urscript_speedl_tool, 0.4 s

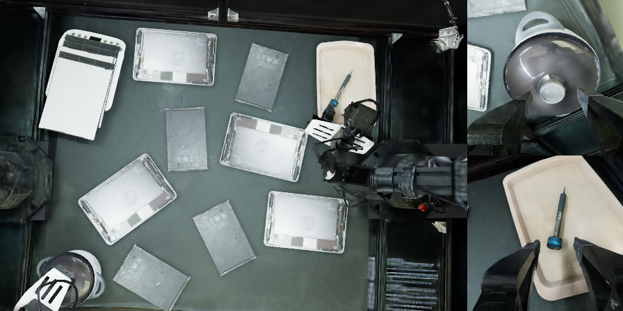R 301 788 171, 25 54 80, 94 8 -34, 34. L -327 743 -227, 0 100 1, -58 0 -81, 48. Camera 840, 6 100 7, 100 -6 0

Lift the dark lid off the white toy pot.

speedl(in_tool([0.019, -0.009, -0.029, 0.43, -0.25, -0.49]), a=5) # right
rq_move(108) # right
speedl(in_tool([0.000, 0.000, -0.001, 0.00, 0.00, 0.00]), a=5) # left
rq_move(59) # left
